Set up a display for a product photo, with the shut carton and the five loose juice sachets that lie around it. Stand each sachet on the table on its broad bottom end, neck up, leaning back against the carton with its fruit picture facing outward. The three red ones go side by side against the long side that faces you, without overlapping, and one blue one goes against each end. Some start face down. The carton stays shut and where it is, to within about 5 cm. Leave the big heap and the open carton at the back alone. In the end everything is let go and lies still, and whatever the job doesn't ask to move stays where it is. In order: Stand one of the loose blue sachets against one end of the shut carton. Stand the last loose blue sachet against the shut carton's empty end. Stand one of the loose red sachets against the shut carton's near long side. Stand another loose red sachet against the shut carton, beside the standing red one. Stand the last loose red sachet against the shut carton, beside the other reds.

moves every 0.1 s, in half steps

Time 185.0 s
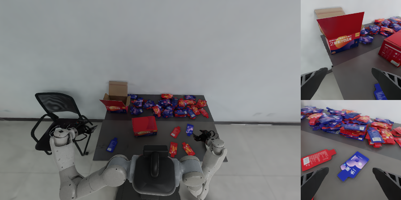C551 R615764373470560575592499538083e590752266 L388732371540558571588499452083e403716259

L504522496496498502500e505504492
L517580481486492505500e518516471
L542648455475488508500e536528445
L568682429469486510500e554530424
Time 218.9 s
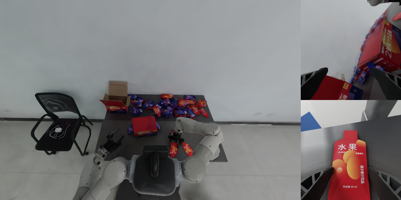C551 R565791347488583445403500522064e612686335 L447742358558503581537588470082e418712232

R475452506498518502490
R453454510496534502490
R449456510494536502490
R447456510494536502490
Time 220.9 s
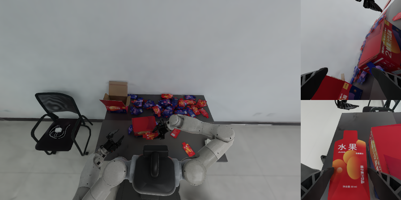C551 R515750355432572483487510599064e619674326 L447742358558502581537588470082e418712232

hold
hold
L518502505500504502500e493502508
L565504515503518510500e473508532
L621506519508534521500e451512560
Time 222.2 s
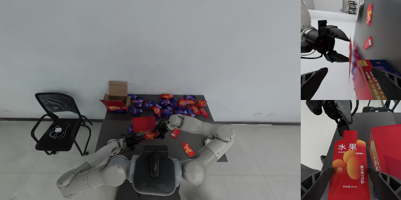C551 R515750355432571484487510599064e619674326 L497746354589520542483598489082e398708265

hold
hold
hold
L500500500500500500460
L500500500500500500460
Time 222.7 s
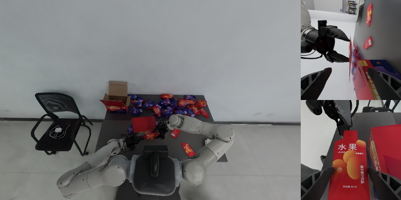C551 R515750355432571484487510599064e619674326 L497746354589520542483598489068e398708265

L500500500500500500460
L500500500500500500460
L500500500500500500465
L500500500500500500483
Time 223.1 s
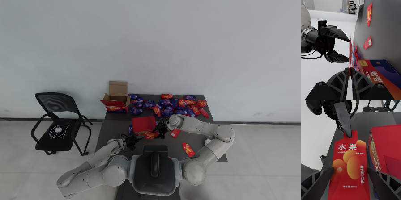C551 R515750355432571484487510599064e619674326 L497746354589520542483598489002e398708265

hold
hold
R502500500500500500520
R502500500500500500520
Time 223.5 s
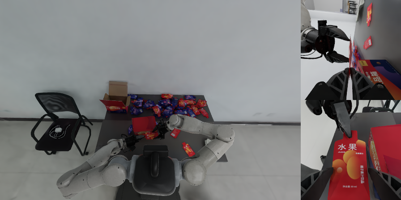C551 R515750355432571484487510599073e619674326 L497746354589520542483598489002e398708265

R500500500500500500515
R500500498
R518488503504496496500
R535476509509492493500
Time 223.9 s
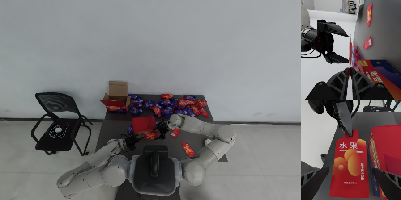C551 R516749355433572483485509599081e620674325 L497746354589520542483598489002e398708265

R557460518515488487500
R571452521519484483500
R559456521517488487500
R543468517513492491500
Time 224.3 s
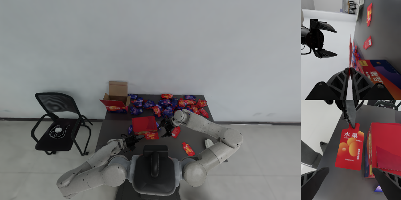C551 R530740359443581486475499597081e623669318 L497746354589520542483598489002e398708265

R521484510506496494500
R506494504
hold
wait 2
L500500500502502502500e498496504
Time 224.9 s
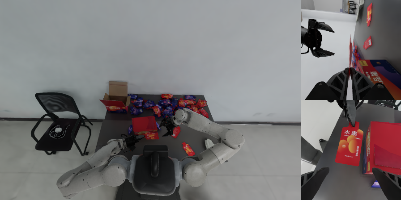C551 R531738360444582487474498597081e624668317 L497747354589520542483598489002e397707266

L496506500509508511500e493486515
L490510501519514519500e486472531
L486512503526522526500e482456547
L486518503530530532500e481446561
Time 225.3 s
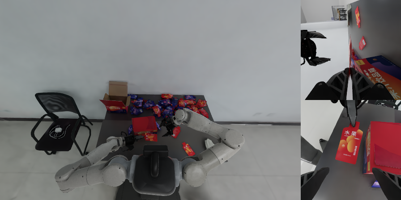C551 R531738360444582487474498597081e624668317 L496748354590527536470595504002e395702271

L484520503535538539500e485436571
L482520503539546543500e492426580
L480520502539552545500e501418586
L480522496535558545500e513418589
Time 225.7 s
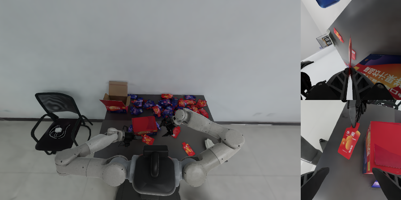C551 R531738360444582487474498597081e624668317 L492754354585551512450572548002e394685291

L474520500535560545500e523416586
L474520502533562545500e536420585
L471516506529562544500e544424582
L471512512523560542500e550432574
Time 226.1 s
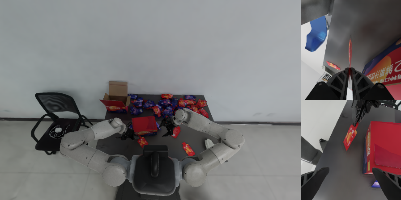C551 R531738360444582487474498597081e624668317 L486758354564576491462542583002e402668308

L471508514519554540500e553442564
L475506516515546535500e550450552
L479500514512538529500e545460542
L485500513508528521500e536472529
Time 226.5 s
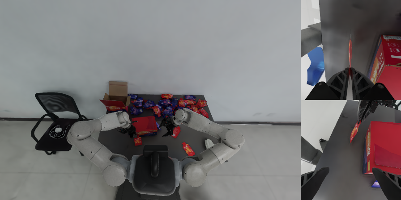C551 R531738360444582487474498597081e624668317 L481759356539590482483526595002e411659318

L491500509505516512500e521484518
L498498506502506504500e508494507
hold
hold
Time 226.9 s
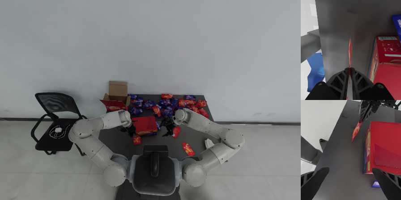C551 R531738360444582487474498597081e624668317 L480759357535592482487524596002e414657320

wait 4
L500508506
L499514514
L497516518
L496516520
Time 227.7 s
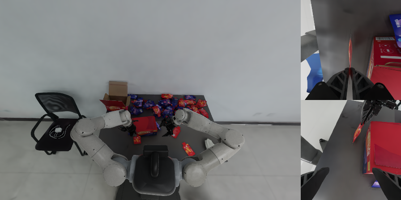C551 R531738360444582487474498597081e624668317 L480761359535592482487524596002e415658322

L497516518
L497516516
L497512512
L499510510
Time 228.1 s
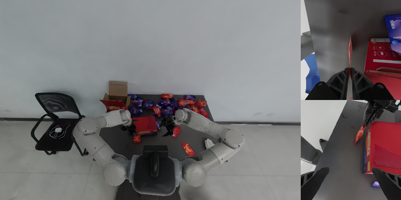C551 R531738360444582487474498597081e624668317 L479765363535592482487524596002e416660325

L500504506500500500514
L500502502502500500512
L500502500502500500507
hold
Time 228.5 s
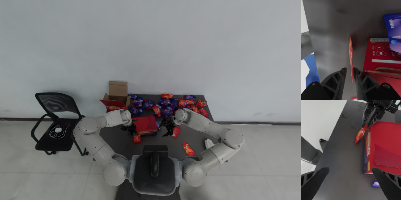C551 R531738360444582487474498597081e624668317 L479765363535592482488524596012e417660326

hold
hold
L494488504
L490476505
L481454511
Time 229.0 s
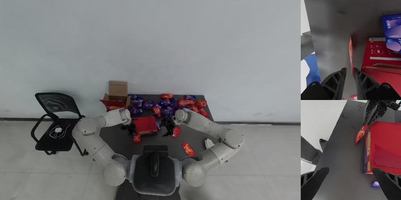C551 R531738360444582487474498597081e624668317 L478761364535592482488523596012e416658324

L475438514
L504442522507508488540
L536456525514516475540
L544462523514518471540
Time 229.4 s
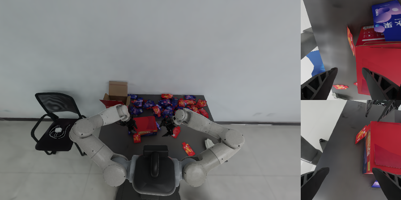C551 R531738360444582487474498597081e624668317 L481750368545588485498518598053e414657321

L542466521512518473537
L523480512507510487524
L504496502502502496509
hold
